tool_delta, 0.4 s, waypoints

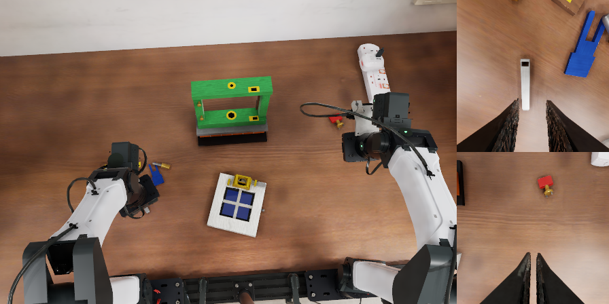R 303 766 308, -3 93 35, 100 0 7, 5. L -230 874 196, -1 100 8, 85 -3 53, 31. Camera 909, 0 93 36, 100 1 0

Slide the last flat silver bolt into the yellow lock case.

R500500500500500500499 L484490521504494500499
